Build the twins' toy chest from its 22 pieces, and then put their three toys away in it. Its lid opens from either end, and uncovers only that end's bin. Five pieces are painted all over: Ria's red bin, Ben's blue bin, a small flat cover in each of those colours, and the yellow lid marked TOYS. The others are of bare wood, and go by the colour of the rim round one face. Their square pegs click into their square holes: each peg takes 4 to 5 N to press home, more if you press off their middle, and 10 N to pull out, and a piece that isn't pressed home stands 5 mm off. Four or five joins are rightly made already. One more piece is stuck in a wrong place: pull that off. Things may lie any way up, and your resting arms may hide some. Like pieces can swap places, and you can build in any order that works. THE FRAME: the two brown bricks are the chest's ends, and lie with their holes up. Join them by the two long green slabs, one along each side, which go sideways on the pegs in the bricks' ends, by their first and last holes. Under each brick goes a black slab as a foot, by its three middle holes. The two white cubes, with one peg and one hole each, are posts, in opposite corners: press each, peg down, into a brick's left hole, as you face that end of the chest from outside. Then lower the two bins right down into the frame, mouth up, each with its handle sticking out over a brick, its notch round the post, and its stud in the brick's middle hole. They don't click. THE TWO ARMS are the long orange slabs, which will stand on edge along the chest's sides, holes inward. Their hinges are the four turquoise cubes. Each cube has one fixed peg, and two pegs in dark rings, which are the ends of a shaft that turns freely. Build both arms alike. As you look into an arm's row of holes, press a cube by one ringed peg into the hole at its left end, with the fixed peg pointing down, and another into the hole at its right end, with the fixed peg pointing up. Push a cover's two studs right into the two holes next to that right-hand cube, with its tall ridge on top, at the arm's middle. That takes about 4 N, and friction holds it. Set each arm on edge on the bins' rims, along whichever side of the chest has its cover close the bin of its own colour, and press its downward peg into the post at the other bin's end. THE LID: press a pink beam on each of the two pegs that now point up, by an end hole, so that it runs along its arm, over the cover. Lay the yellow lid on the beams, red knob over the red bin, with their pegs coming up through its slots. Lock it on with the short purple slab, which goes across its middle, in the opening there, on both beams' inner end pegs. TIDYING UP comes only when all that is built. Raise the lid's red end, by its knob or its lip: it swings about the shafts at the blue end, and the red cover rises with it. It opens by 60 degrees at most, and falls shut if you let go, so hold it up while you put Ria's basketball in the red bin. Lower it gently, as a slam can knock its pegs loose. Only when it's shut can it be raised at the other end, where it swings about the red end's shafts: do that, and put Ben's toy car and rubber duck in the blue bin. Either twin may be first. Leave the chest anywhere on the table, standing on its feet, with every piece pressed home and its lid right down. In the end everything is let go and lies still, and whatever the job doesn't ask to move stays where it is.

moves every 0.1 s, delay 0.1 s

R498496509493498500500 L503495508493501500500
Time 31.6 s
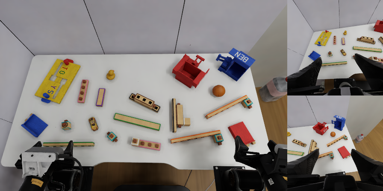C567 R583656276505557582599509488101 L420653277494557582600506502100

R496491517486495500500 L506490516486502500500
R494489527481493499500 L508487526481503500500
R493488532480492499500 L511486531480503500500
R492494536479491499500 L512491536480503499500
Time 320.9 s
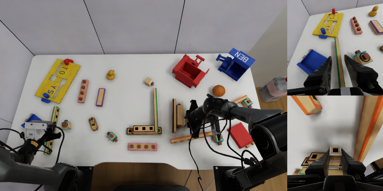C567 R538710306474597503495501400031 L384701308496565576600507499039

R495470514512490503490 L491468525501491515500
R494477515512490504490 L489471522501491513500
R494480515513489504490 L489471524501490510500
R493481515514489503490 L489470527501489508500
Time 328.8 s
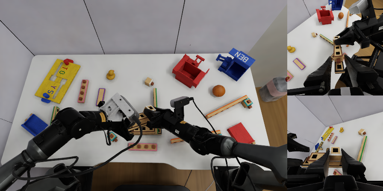C567 R497669307427538557566563542031 L483655297551581529565485425039

R496489504503501504490 L501498501
R496489504503501504490 L501498501
R496489504503501504490 L500498501
R496489504503501504490 L500498501
R496489504503501504490 L500498501
R496489504503501504490 L501498501
R497490504503501503490 L501498501
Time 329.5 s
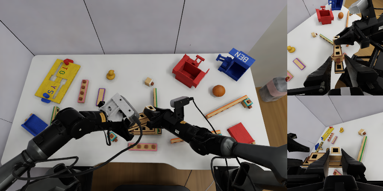C567 R496669307427538557565563542031 L483655297551581529565485425039

R497491504503500503490 L501498501
R498494503 L501498501
R498495503 L500498501
R498496502 L504509501499500498500
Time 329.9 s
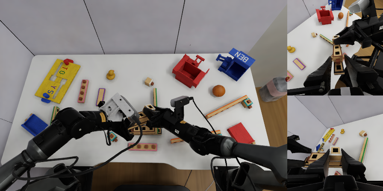C567 R496667308426535558564564542031 L483655297552581529565485425039

R499497502 L507518502498500498500
R499497502 L507519502498500498500
R499497502 L507521504
R499497502 L507520504498500499500
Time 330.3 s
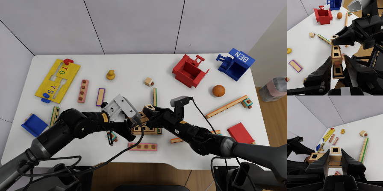C567 R496667308426535558564564543031 L486658297554580527564483425039

R499497502 L507519505
R499497502 L506518504
R499497502 L504514504
R499497502 L503513504
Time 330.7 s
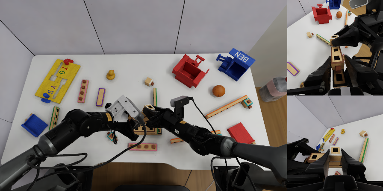C567 R496667308426535558564564543031 L488662298555579526563481425039

R499498502 L504512503
L504513503
L505513502
L504512502
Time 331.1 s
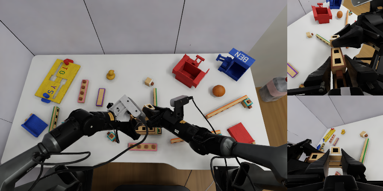C567 R495667308426534558564564543031 L489664299555579526563481425039

L502510501499499500461
L500508501499499500461
L501506498499500500470
L501505498499500500470
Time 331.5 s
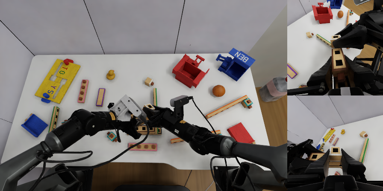C567 R495667308426535558564564544031 L489666300555579527564482425031

L501505498499500500470
L501505498
L501505498
L501506498
L501505498
L501505498
L501505498
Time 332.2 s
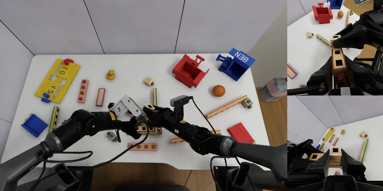C567 R496667308426535558564563544031 L489666300555579527564482425031

L501505498
L501505498
L501505498
L501504498
L500504498
